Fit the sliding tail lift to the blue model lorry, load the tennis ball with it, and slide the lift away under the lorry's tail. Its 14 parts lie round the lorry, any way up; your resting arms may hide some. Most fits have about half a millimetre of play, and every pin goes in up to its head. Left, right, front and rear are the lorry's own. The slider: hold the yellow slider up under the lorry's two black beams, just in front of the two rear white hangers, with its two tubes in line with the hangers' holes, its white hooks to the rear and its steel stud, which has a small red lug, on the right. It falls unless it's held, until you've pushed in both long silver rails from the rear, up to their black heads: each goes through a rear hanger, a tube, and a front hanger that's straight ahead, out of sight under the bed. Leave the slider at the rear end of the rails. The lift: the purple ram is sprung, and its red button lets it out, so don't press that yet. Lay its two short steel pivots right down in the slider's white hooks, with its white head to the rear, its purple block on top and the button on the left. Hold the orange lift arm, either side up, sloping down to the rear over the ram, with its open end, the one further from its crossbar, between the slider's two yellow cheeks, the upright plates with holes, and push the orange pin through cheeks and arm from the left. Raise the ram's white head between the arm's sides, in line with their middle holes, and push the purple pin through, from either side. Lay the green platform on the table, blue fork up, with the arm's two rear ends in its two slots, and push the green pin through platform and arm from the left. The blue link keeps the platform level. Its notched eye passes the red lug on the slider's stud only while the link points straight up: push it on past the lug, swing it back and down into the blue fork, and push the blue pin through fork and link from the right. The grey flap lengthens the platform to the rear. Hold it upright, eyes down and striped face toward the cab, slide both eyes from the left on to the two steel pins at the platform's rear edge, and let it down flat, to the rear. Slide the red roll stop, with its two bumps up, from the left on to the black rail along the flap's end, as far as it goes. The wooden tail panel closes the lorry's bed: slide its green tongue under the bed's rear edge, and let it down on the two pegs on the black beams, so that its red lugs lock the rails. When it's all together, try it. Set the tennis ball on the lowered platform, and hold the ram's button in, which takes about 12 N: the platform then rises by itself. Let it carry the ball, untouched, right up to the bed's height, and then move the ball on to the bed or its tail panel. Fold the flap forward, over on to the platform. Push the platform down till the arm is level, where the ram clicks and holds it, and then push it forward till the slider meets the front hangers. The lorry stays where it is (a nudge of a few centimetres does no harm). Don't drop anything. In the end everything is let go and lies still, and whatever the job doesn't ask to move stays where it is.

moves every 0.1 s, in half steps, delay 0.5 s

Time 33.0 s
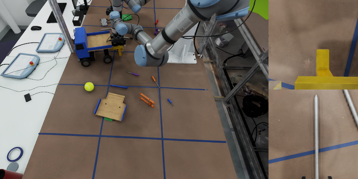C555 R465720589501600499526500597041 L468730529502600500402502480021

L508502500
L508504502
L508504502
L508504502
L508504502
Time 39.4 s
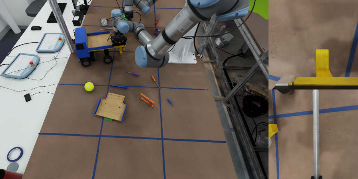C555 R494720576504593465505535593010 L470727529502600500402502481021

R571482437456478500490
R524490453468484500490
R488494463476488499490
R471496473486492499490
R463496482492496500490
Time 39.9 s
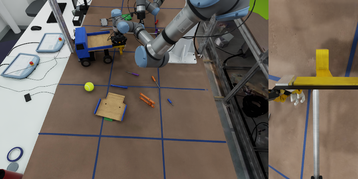C555 R521715563508582443492558581010 L470727529502600500402502481021

R471496487
R482498491
R490498492
R496498494
R498498496
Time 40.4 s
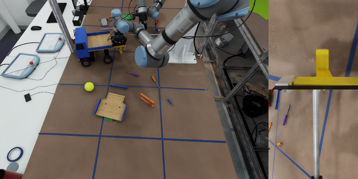C555 R525714556513571431486570570010 L470727529502600500402502481021

R498498496
hold
hold
hold
hold
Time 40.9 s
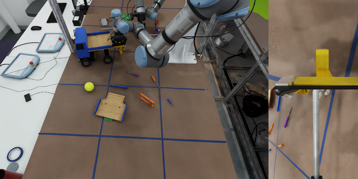C555 R522713555513571431486571569010 L470727529502600500402502481021

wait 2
R496500500500498496490 L500498500502500502490
R492502498502494494490 L500496502502500504490
R486502499502492490490 L500496502
R480502497503488488490
R476502497503488488490
R474502497502490490490
R474502495502492492490
R476500495500496496490
R476500495
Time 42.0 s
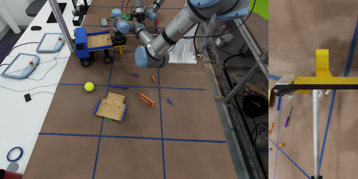C555 R521713555516570431486571569010 L470726529501600501402501480021

R476500495
R476500495
R476500495
R476500495
R476500495
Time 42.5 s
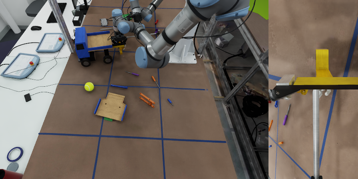C555 R517714554523570433486571569010 L470726529500600501402500480021

R476500495
R476500495
R474500495
R474500495
R472498493
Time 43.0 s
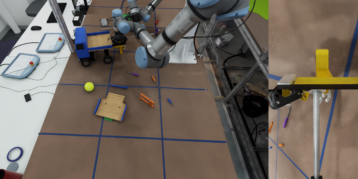C555 R514714554523570432486571569010 L470726530500600501402500481021

R470498493
R468498494
R468498494
R468498494
R468498494
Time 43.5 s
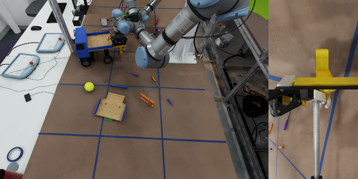C555 R510714553523570432486571569010 L470727529500600501402500480021

R466498494
R466498494
R466498494
R466498492
R468498492
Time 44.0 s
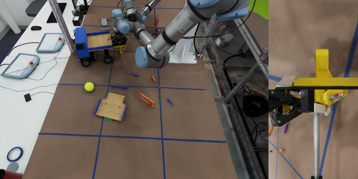C555 R506714552524570432486571569010 L470727529500600501402500480021

R468498492
R470498493
R472498493
R500500500 L500500500
R500500500500500500490
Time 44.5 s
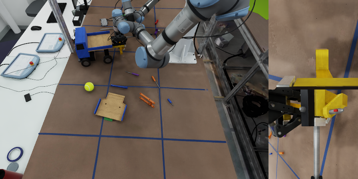C555 R501714551523570433486571569010 L470726529500600501402500481021

hold
R504500500
R504500500
R504500500
R504500500500500500520
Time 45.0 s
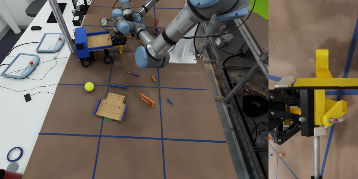C555 R498714551524570433486571569010 L470726529500600501402500481021

R504500500500500500520
R504500500500500500520
R502500500500500500520
R500502500500500500510
hold
hold
